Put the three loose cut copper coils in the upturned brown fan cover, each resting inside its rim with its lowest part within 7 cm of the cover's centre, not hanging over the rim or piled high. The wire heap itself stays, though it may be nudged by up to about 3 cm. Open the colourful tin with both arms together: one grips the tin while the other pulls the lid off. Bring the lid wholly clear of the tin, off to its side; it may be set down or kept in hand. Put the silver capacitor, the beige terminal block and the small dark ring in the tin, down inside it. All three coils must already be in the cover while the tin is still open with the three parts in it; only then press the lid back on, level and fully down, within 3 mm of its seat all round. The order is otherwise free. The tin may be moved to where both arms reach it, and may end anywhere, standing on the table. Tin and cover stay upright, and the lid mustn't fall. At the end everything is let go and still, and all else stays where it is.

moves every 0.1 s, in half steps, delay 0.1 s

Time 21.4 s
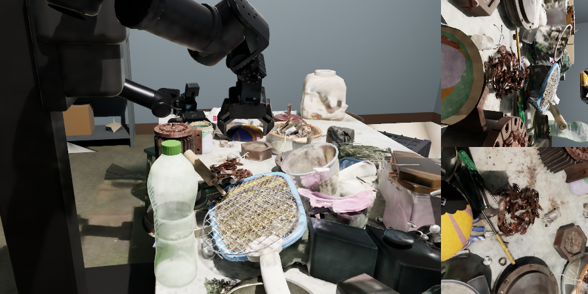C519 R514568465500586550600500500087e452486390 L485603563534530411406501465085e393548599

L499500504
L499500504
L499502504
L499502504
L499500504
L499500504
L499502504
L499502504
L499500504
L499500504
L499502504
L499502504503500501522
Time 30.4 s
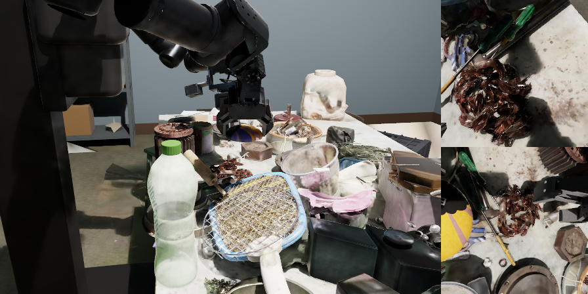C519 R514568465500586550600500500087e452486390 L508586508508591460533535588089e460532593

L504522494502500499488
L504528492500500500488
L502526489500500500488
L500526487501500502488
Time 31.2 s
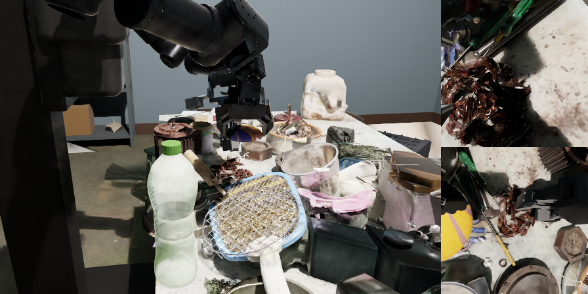C519 R514568465500586550600500500087e452486390 L508595504508591460533535587057e461532590

L504528492502500499488
L503528490502500499488
L502524489500500500488
L500520489500500500488
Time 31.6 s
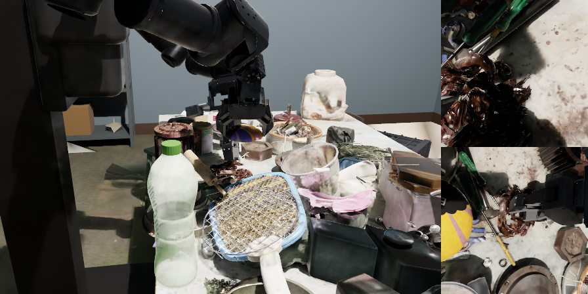C519 R514568465500586550600500500087e452486390 L509601502509591460533535588042e463531588

L502516493501500502491
L500512494499500503494
L501506497500500500488
L500502500500500500488e506492504
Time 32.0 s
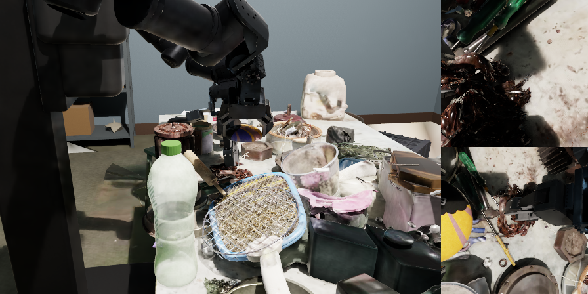C519 R514568465500586550600500500087e452486390 L509604501508591460533535588030e463531586

L499500498500500500488e506492504
L503498503501500497488
L503498503500500500489
L503500503500500500491
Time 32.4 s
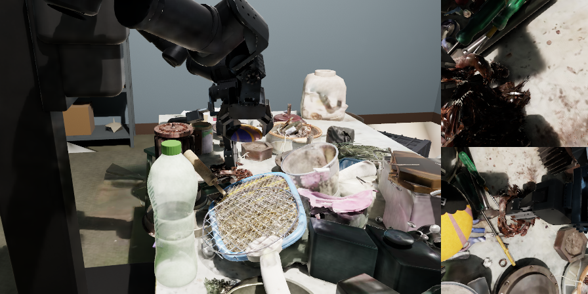C519 R514568465500586550600500500087e452486390 L509604500508591460533535587015e464531586

L503500501500498500492
L500500500500500500495
L500500500500500500495
L499488503500500500504
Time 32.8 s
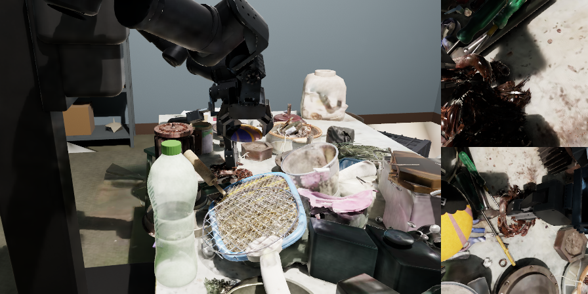C519 R514568465500586550600500500087e452486390 L509604500508591460533535588014e464530587

L499476504
L502468506
L506466504
L504466505
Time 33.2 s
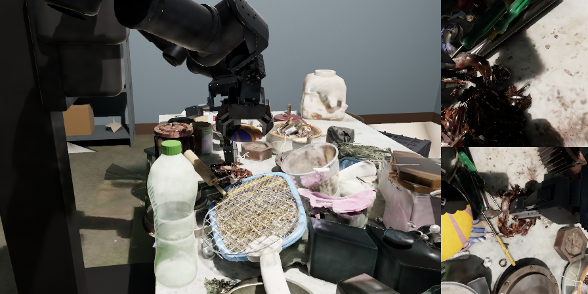C519 R514568465500586550600500500087e452486390 L508600501508592460533535588014e464530588

L504472505
L504474505e510484516
L504470505e512482517
L505470509
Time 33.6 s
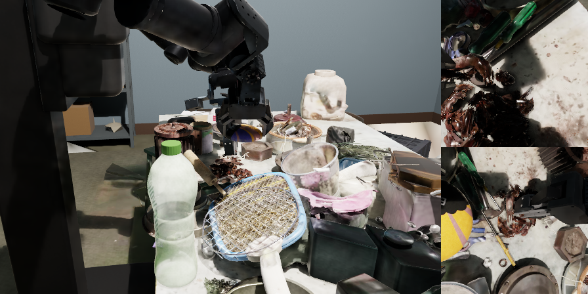C519 R514568465500586550600500500087e452486390 L508594501508591460533536587014e465528590

L502470506
L504468505
L506472504
L505484502
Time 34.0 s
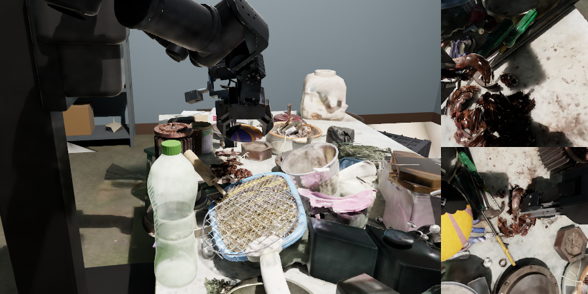C519 R514568465500586550600500500087e452486390 L508589502508591460533535588014e466526592

L503494501
hold
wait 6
L508492516498492501500e491504516
L526474561491470505500e470510553
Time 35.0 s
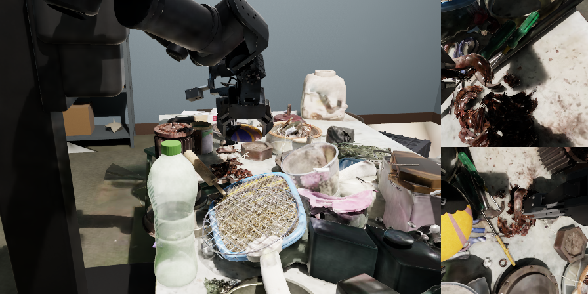C519 R514568465500586550600500500087e452486390 L509587503508591460532535588014e465526595

L545454620485446512500e441512597
L551440673488434513500e418506621
L540434696493434511500e407494620
L518440676496446508500e413484601
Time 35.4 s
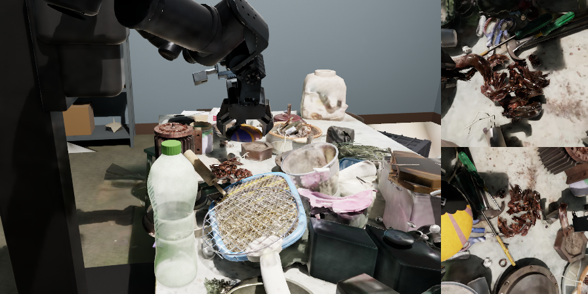C519 R514568465500586550600500500087e452486390 L517576529517589458495543590014e454527611

L504460618499466504500e441484566
L498486547501488502500e473494526
L498500507
hold
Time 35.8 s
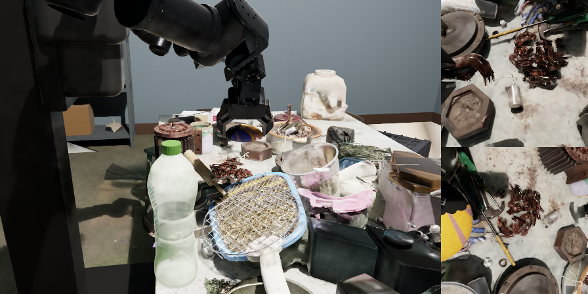C519 R514568465500586550600500500087e452486390 L519569549523589462476543587014e444525624

hold
hold
L503520527498490501500e481502511
L508564605501466502500e441500536
L504612707509444501500e396488560
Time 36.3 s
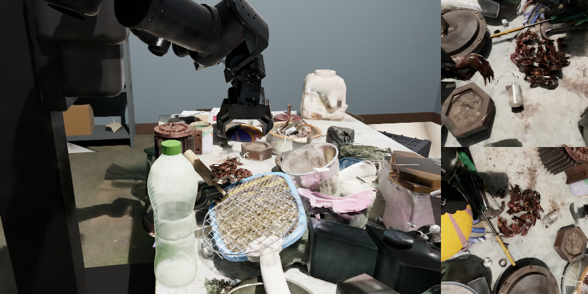C519 R514568465500586550600500500087e452486390 L520572554525589462472544585014e440524626

L481626770517438500500e380470568
L460604765523448498500e392458560
L461562684518468498500e429464538
L476526576508488499500e469484515
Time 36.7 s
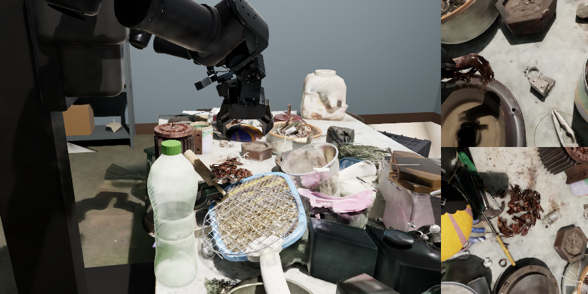C519 R514568465500586550600500500087e452486390 L517592601538591484443537573014e422520637

L493506515
hold
hold
hold
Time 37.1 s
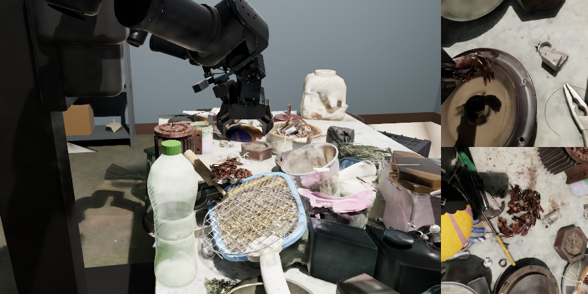C519 R514568465500586550600500500087e452486390 L515594607539591487441535572014e418518638

hold
L501512502
L501524502
L497532499
L497534497
L497534497
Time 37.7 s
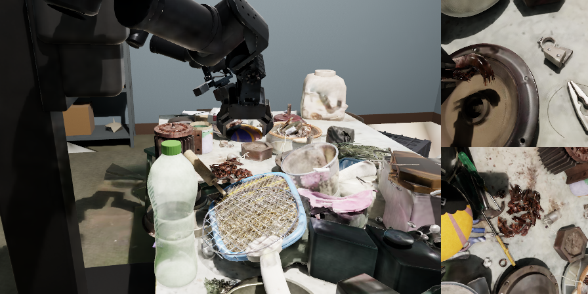C519 R514568465500586550600500500087e452486390 L516598608540591488441536572014e419519637

L497532497
L497524497
L497518497
L499510496501500502514
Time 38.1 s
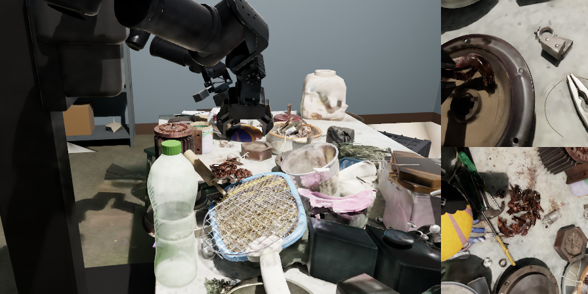C519 R514568465500586550600500500087e452486390 L516603608539591488441535572014e419521636

L499504496499500503510
L499502498498500501506
hold
hold
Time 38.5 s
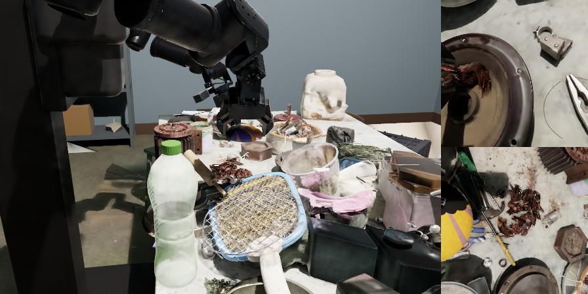C519 R514568465500586550600500500087e452486390 L516604607539591487440536572023e420522636

hold
L497490499
L497478499
L501470502
L501468504
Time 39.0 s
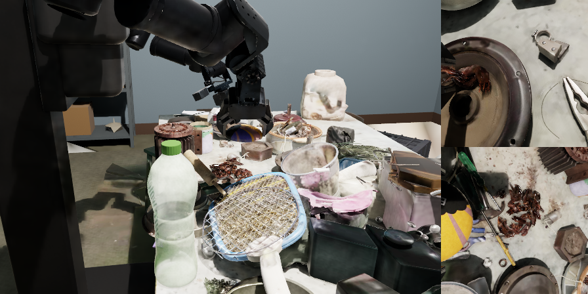C519 R514568465500586550600500500087e452486390 L516601607539591487440536572023e419521636

L501468502
L501468502
L501470502502500499506
L501470504502500499506
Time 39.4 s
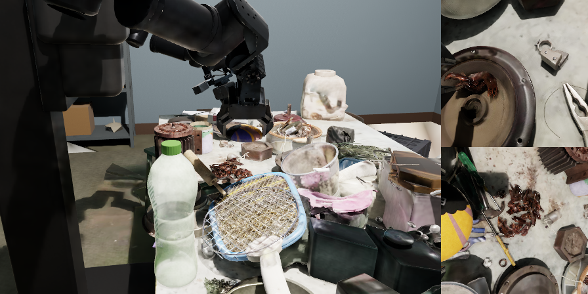C519 R514568465500586550600500500087e452486390 L516595607539591487440536572024e418518638

L503470501
L503468501
L503478501
L503490503
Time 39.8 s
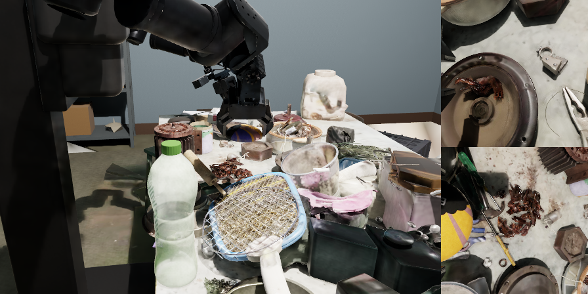C519 R514568465500586550600500500087e452486390 L515590607539591487441535572028e418516639

hold
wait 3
L500506483499502503500e507506495
L501520436494504506500e521526482
L499538367489508510500e540550463
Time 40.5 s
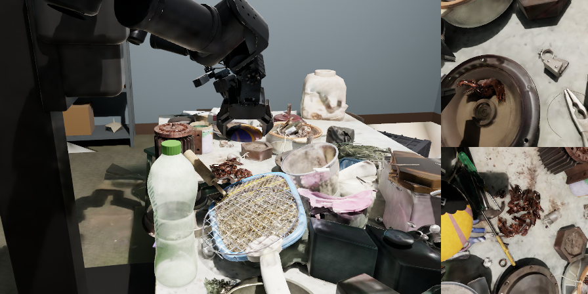C519 R514568465500586550600500500087e452486390 L516590605538592487440535572028e420517638

L493546303486516515500e561566440
L484534253487524517500e580570421
L473514227489532517500e595562404
L453492219495538515500e602548392
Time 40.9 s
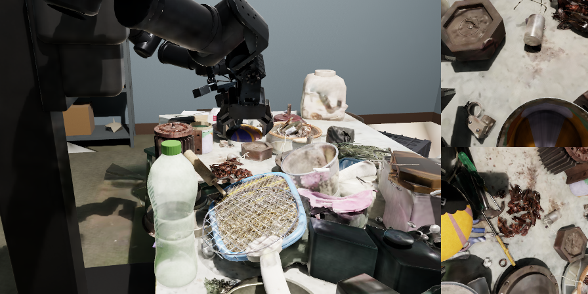C519 R514568465500586550600500500087e452486390 L514598565525594477444534576028e432529626

L437474240501542510500e600530388
L425464272506544506500e593514391
L424464321510540503500e578502402
L435470372510532499500e557494422
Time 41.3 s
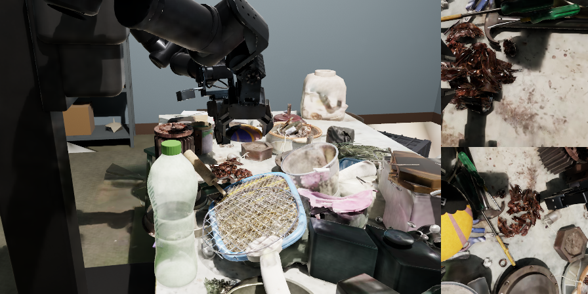C519 R514568465500586550600500500087e452486390 L501593517511596474465528589028e450535605

L457482428508520497500e534494452
L481494471504508499500e514496480
L495500493
hold
